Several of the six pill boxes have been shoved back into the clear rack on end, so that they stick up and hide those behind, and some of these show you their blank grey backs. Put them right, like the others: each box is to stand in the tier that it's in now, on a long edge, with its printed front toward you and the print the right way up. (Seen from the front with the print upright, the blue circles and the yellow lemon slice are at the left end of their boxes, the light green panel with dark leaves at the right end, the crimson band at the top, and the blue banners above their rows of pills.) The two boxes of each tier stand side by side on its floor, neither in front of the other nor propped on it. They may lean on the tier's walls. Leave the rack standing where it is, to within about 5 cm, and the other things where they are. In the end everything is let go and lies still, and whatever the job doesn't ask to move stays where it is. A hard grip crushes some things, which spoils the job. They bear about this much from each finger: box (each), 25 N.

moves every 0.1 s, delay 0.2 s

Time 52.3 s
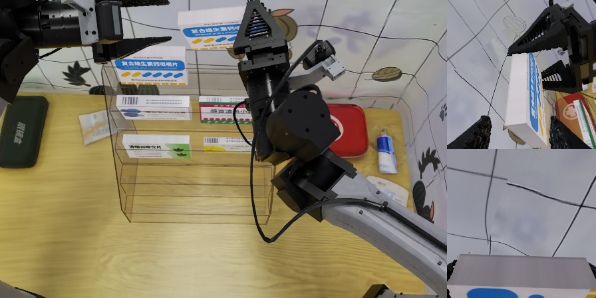C564 R513612356485479597521595524079 L484605350597514518507555417045

L521492495481504501500
L519492495482504501500
L518492496484504501500
L517494495485504501500
L516495493486504501500
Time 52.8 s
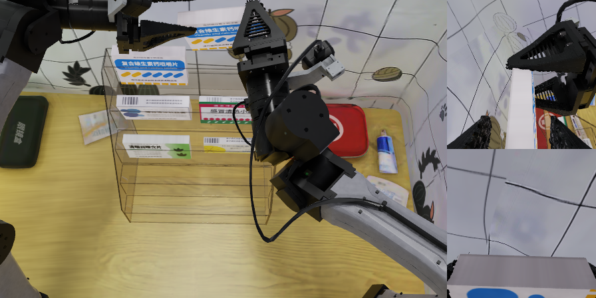C564 R512612356485480597521595523079 L492604352598518510503536407045

L515494493489504500500
L514493494491504499500
L516497499496502499500
L517501504500500499500
L517501500502500498500
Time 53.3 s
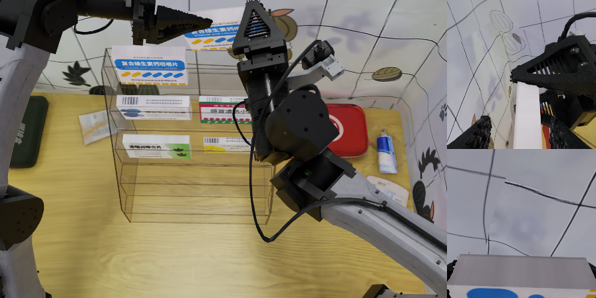C564 R512612356485480597521595523079 L497603353598520506501525403045

L515497498505500497500
L514496498505500497500
L511485493509500496500
L508480490510500495500
L508482488508501496500
